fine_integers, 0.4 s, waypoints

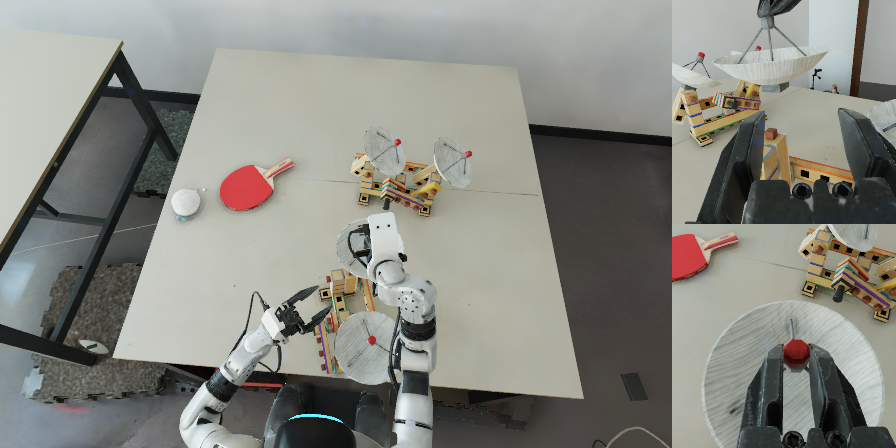R 436 -76 299, 82 19 -54, 23 -97 1, 16. L 319 26 221, 60 -77 21, -79 -61 0, 49. Camera 65 -12 1050, 47 2 -88, 6 -100 1
43615,-7594,29894,-26466,-3151,-14536,1573,31874,2593,22056,14717,-7215,18154,4916

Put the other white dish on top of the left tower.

41790,-4102,29694,-26272,-3393,-14493,0,30781,4027,18556,14160,-5647,19750,5026
